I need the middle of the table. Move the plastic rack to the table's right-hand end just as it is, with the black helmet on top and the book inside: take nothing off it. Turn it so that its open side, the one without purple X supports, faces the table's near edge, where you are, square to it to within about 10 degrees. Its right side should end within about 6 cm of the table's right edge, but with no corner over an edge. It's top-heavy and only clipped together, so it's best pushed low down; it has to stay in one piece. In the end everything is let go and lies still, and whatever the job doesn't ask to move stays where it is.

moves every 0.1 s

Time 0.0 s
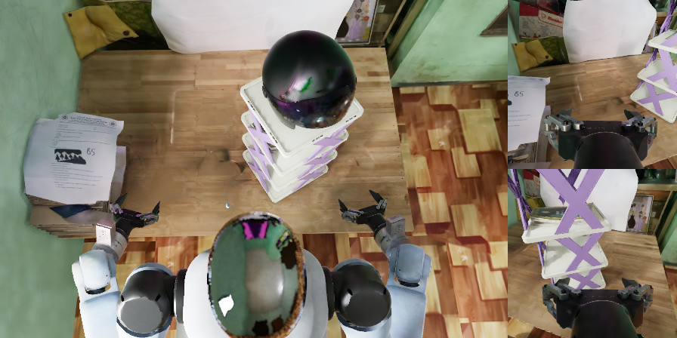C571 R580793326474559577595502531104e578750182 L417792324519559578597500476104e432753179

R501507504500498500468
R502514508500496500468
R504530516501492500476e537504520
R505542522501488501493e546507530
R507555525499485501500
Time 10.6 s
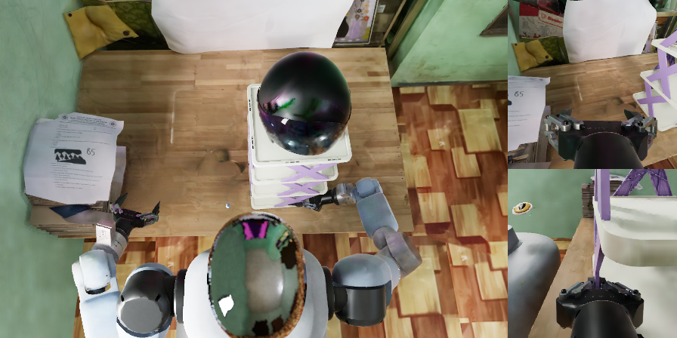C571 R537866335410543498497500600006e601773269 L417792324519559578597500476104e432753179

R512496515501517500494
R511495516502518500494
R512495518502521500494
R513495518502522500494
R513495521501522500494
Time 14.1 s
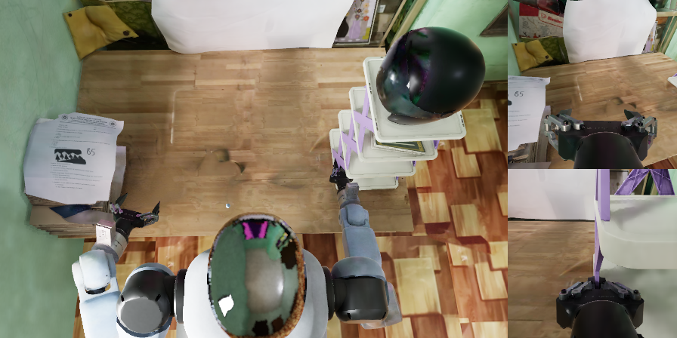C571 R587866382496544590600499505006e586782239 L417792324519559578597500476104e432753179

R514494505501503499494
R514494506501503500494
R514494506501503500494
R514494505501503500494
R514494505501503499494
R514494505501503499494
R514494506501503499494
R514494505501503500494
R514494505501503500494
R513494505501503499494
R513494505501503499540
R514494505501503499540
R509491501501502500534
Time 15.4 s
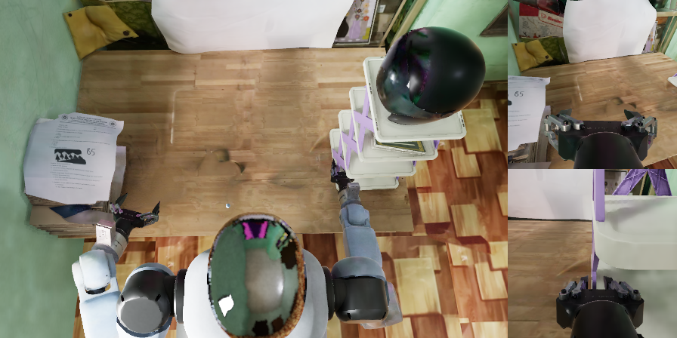C571 R588866382497544590600499504031e586782239 L417792324519559578597500476104e432753179

R503490497501501500515
R499485485
R500481475501500499500
R503476466
R503473463
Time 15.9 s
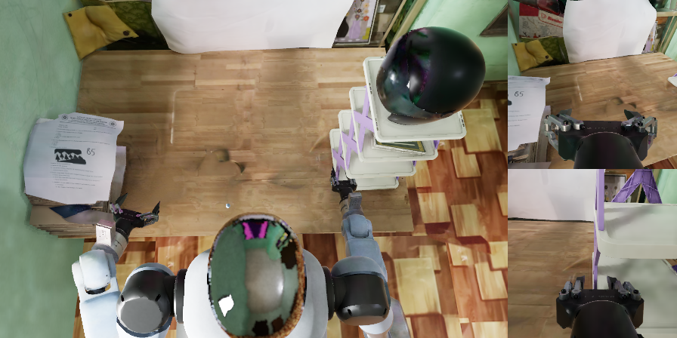C571 R588861371497545589600498505046e589779227 L417792324519559578597500476104e432753179

R504471461
R505471461
R506472463
R505474465e500478463
R504479475e497484472
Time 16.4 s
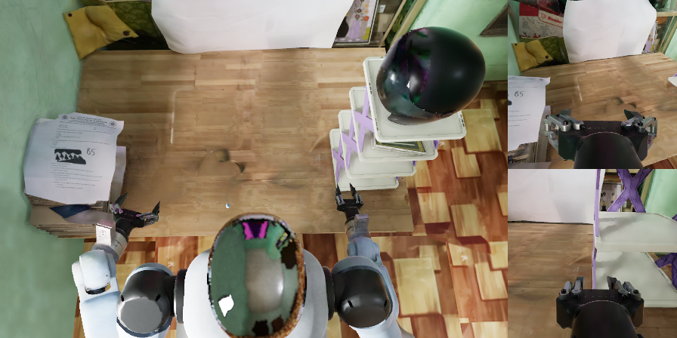C571 R588849349497545589600498505046e592767206 L417792324519559578597500476104e432753179

R504484484
R504489496
R503493501
R502494504
R503495504
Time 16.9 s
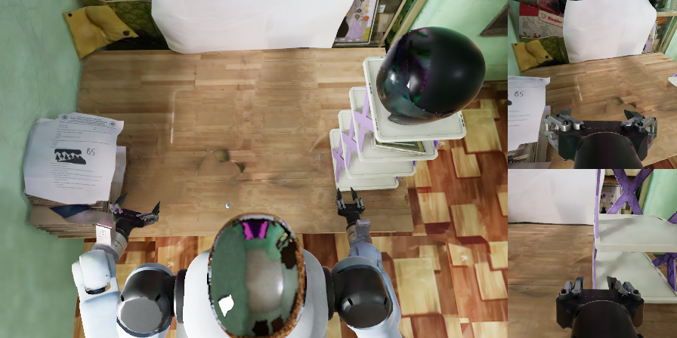C571 R588847346497544590600498505046e591764202 L417792324519559578597500476104e432753179

R503496503
R503496503
R503496503
R503496503
R503496503
R503496503
R502497502
R501499502
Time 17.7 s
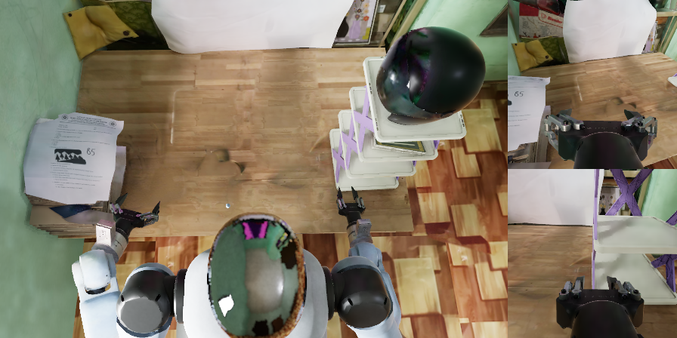C571 R589846346497544590600498504046e591764202 L417792324519559578597500476104e432753179

R501499501
hold
hold
hold
hold
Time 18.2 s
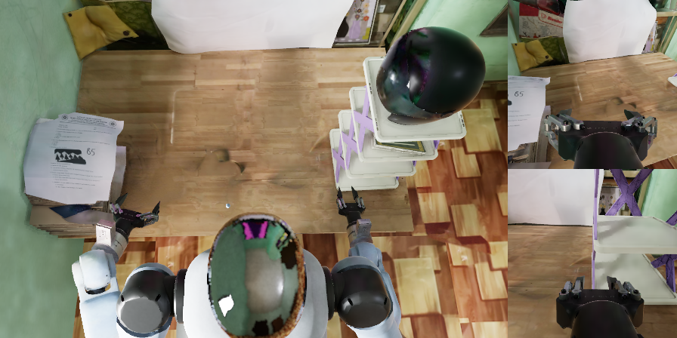C571 R589846346497544590600498504046e591764202 L417792324519559578597500476104e432753179

hold
hold
hold
hold
hold
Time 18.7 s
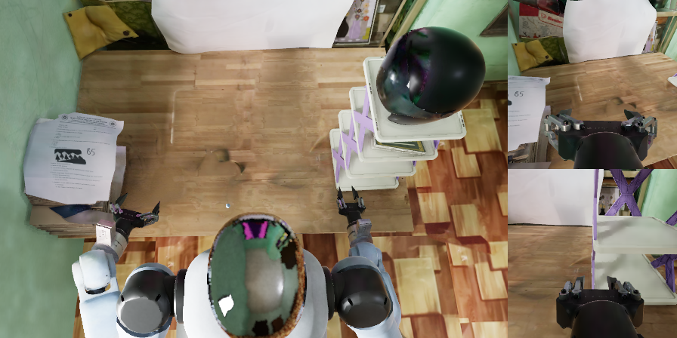C571 R589846346497544590600498504046e591764202 L417792324519559578597500476104e432753179

done
